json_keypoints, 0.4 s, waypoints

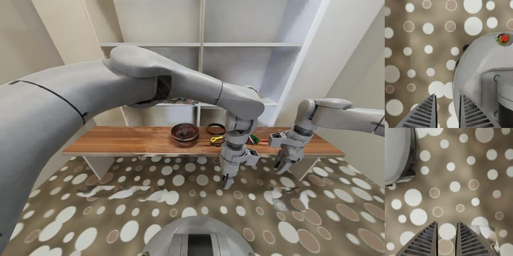R 437 -409 122, 0 0 -100, 97 -24 0, 29. L 361 -121 117, 0 0 -100, -100 4 0, 35. Base. Camera 41 27 633, 84 1 -55, 1 -100 0
{"right": {"points": [436.8, -409.1, 242.1, 413.2, -402.9, 122.1, 460.6, -414.7, 122.1]}, "left": {"points": [360.8, -120.8, 237.1, 333.7, -120.3, 117.0, 388.3, -122.3, 117.2]}, "base": [0.0, 0.0, 0.000]}

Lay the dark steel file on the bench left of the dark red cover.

{"right": {"points": [437.0, -409.2, 242.2, 413.0, -402.9, 122.2, 461.1, -414.9, 122.2]}, "left": {"points": [360.8, -120.8, 236.9, 333.3, -120.1, 116.9, 388.7, -122.2, 117.0]}, "base": [19.3, -2.7, 0.000]}
